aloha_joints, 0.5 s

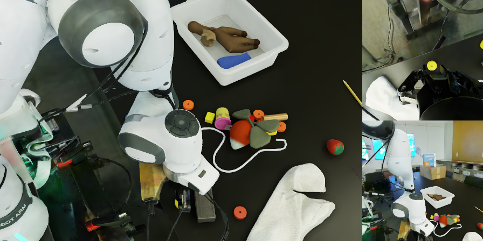R joints -4 37 3 -145 43 184 -24, 382 -68 27, -1 0 -100, 34 94 0, 52. Camera 160 -499 1048, 27 52 -81, 89 -46 0
[-0.072, 0.654, 0.051, -2.536, 0.745, 3.204, -0.423, 0.58]

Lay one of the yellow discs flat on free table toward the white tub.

[-0.108, 0.701, 0.084, -2.512, 0.741, 3.236, -0.433, 0.57]
